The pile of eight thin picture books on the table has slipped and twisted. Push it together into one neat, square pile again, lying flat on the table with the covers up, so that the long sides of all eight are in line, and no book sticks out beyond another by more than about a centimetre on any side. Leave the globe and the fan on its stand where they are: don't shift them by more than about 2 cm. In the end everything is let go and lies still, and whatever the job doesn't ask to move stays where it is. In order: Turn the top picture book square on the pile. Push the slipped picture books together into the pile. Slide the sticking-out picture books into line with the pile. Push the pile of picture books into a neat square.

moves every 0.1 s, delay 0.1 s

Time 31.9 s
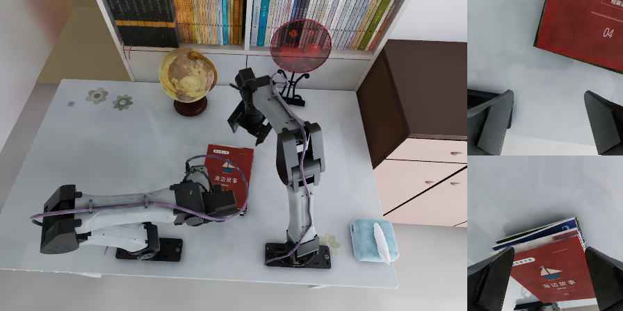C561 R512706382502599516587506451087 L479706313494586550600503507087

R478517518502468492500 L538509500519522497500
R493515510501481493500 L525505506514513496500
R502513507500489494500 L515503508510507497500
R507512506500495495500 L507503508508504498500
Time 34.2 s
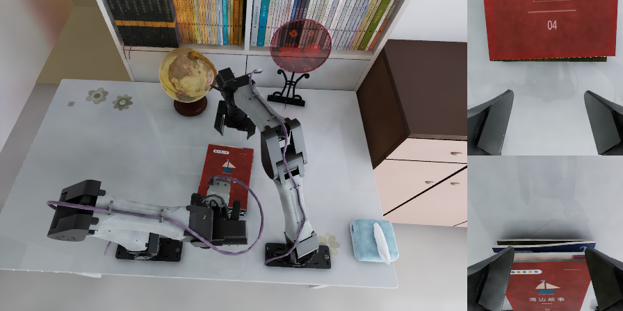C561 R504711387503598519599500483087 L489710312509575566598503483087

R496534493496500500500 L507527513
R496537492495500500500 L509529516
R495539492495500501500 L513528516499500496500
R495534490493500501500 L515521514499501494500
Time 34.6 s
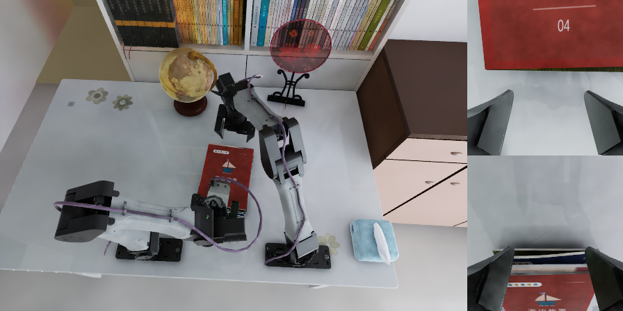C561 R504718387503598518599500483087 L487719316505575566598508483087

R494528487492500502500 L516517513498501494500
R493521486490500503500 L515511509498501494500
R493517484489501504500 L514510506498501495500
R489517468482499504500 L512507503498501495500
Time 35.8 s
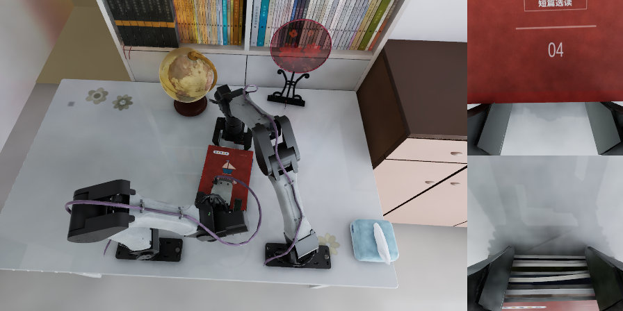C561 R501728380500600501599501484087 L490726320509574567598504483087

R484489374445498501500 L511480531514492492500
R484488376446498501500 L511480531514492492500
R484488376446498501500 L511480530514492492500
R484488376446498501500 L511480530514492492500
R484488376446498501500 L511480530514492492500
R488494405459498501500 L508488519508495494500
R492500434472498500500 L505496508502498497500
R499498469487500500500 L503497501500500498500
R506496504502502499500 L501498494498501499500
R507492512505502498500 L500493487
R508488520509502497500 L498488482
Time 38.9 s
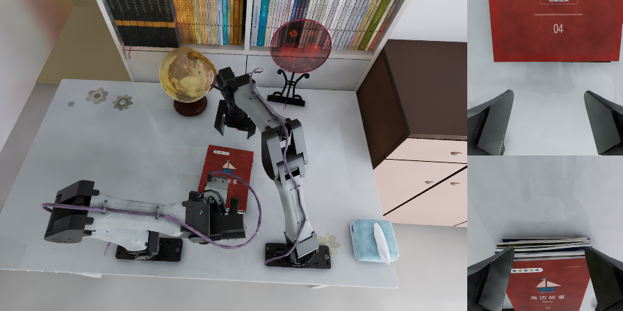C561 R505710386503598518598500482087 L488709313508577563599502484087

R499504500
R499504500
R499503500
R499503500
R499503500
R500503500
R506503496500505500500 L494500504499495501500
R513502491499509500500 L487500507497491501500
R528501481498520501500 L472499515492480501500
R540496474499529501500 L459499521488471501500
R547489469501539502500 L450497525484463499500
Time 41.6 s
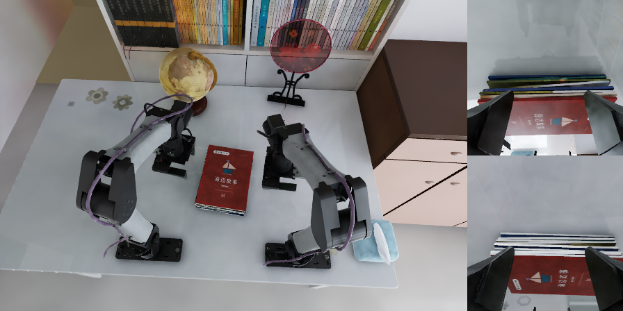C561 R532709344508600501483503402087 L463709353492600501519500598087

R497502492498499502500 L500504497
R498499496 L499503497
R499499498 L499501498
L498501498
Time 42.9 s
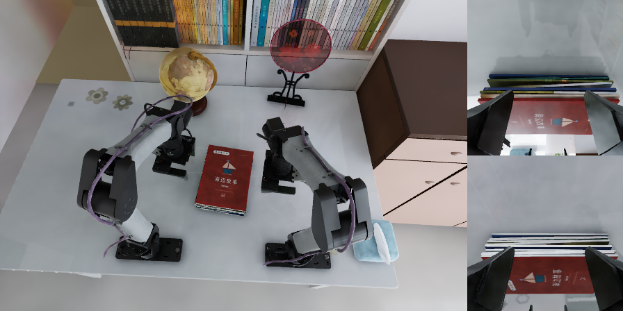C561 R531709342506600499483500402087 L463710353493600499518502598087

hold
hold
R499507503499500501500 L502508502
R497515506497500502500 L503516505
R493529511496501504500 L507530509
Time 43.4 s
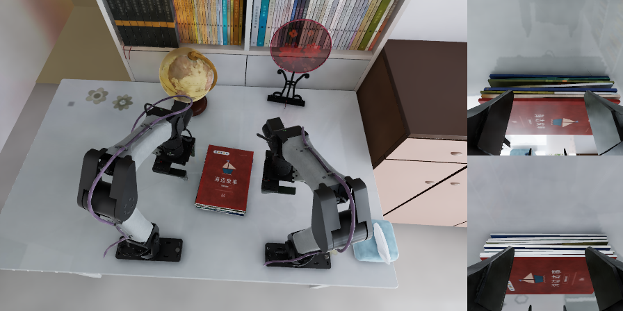C561 R531710341506600498483499401087 L463710353493600498518503598087

R489542517496501505500 L511541514502500501500
R486545520497501506500 L515542517504500500500
R485539523499501506500 L517537519506500500500
R484527523502501506500 L519525517507500499500
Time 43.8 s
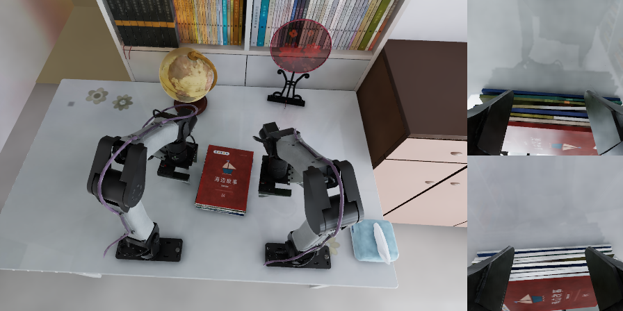C561 R529720342504599490484491402087 L464722353491599493518509598087

R483519520503501504500 L519516514507500498500
R483512516503501503500 L517510509506500498500
R483510513502501503500 L516508506505500498500
R482508512502501504500 L517508504503500496500
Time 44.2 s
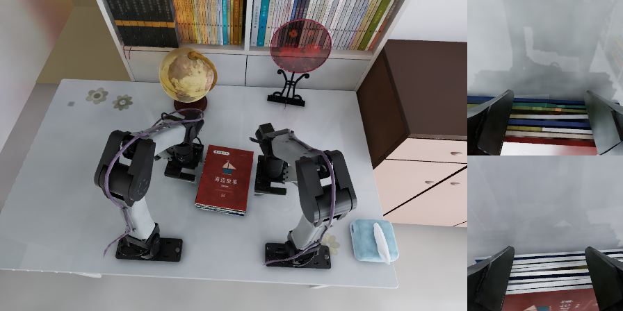C561 R525725345502600491486491401087 L468726356492600496519506598087

R481507513502501505500 L518507503502500495500
R478505516504501507500 L522506502501501492500
R475503518504501509500 L526505501501502490500
R466498521506501514500 L533502501500503485500
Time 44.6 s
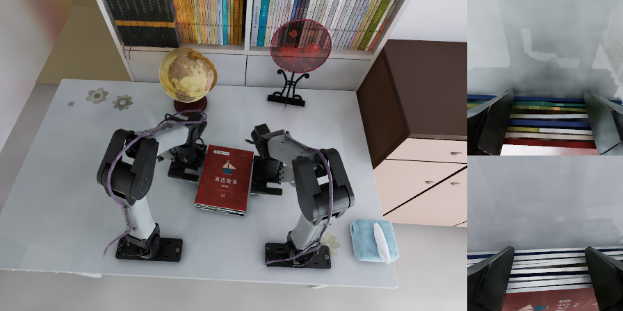C561 R522726345499600491488491401087 L471728356494600496519505598087

R456494524508500520500 L542501500499504479500
R446488528509498525500 L553497498498506474500
R437483529511495530500 L563493494496508469500
R438483529511495530500 L562493495497509471500
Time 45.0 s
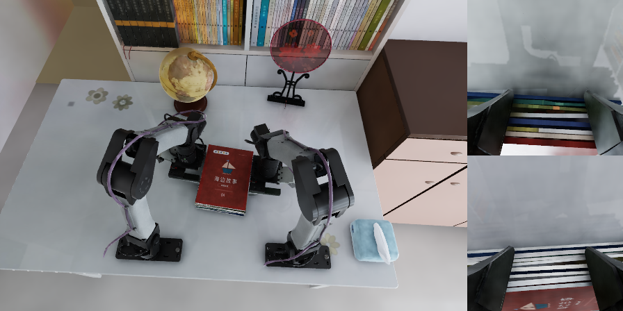C561 R521726345497600491485491402087 L472728356496600495516506598087

R439483529511495529500 L561493495498509472500
R444485528510495526500 L556494496499508474500
R449486526510496524500 L551495497499508476500
R473493519506498513500 L529497500501506485500
R497500511503501502500 L507500503503503494500
R509500507502501500500 L496498505503503496500
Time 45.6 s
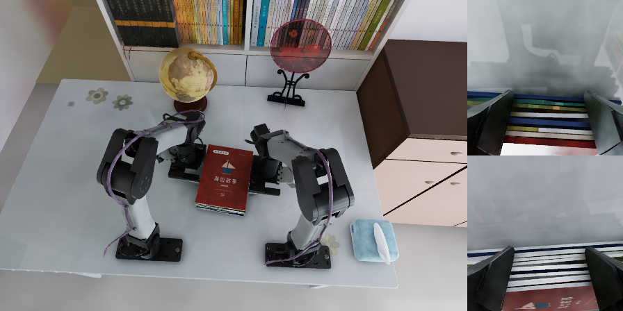C561 R520726345497600491485491402087 L472728356498600494516506598087

R520500504501502498500 L485496507504502498500
R526494501502502498500 L479488507504502499500
R528487498502501498500 L475481506504501499500
R526475494503500498500 L474469501504502500500
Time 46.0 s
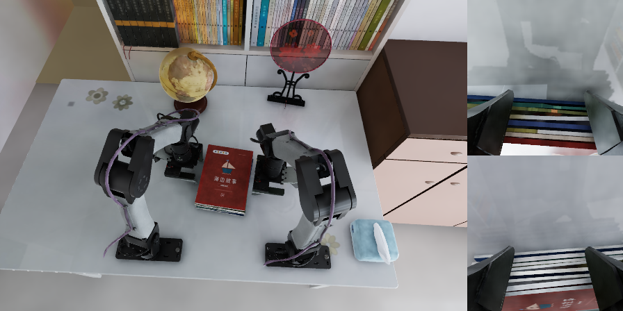C561 R525725345496600492483491402087 L468727357500600494516506599087

R526467491503499497500 L474459496504503500500
R526461488503499497500 L475451493503504501500
R526457487503499496500 L476446494503504501500
R523458490503499496500 L480449495503504501500
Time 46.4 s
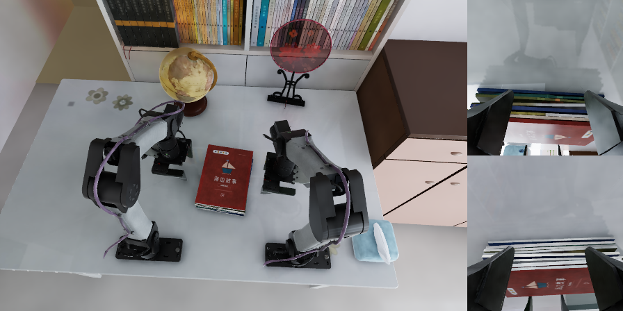C561 R531715343495600497483496402087 L460717356501600496515504599087

R520460494503499496500 L482455492502504501500
R515471497502500496500 L487468491501504501500
R511482499501500497500 L491478493501503501500
R508490502501500497500 L495485496502503501500
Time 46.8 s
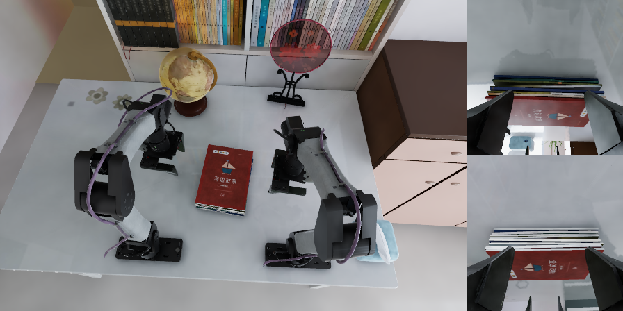C561 R535704339496600499483498401087 L455706355501600496516504599087

R507493506502501497500 L497488500503502501500
R506493509503501497500 L498488503504502501500
R506493510503501497500 L498488505505502501500
R506493510503501497500 L498488506505502501500
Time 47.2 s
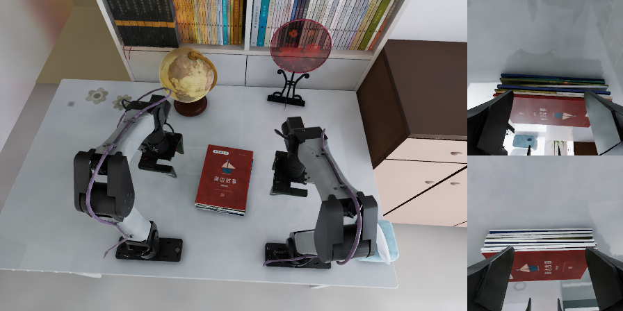C561 R536704338497600497484497401087 L455706353501600493517507598087

R505494509503501498500 L498490505505501501500
R504497506 L498494503503501501500
R502500503 L499498501
hold
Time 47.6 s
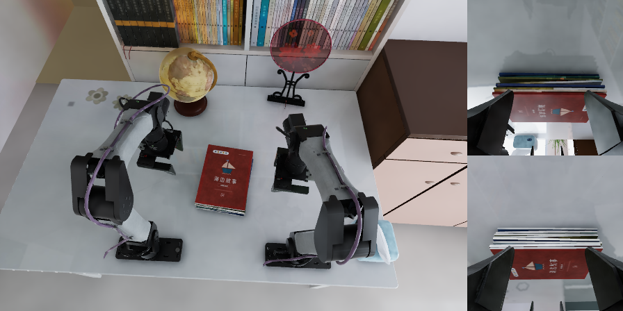C561 R537702340499600500483500401087 L454703354500600497518502598087

hold
hold
hold
hold
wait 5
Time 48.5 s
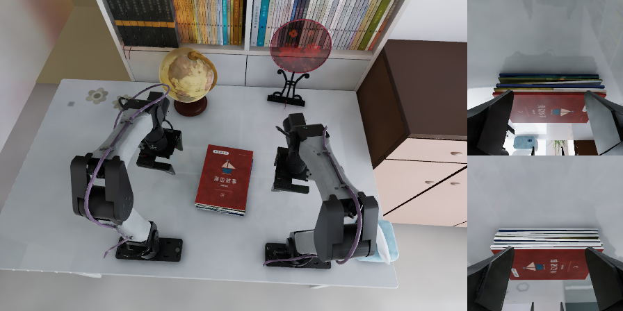C561 R537702340499600500483500401087 L454703354500600498519502598087

hold
hold
hold
hold
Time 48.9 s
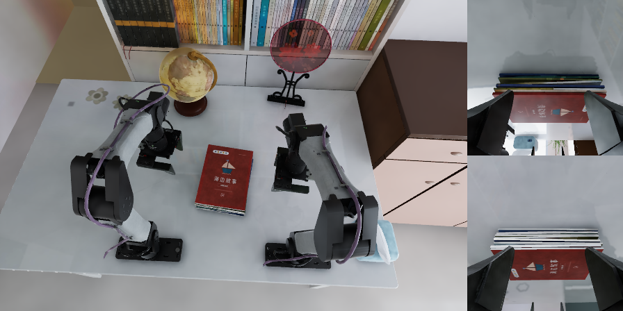C561 R537702340499600500483500401087 L454703354500600498519502598087

done
